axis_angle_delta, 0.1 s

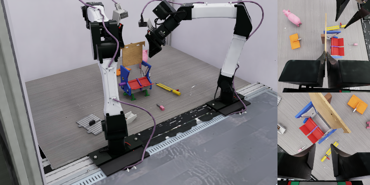R 289 -68 216, 49 48 -73, 71 -71 2, 38. L 356 45 260, -7 -87 -49, -100 8 0, 4. Camera -726 720 745, 71 -50 -50, -58 -82 0

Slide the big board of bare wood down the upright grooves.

right position: 0.0 0.0 0.0; gripper: 3.9
left position: 0.2 0.1 -0.2; rotation: -0.08 -0.86 0.50 1.0; gripper: 0.0
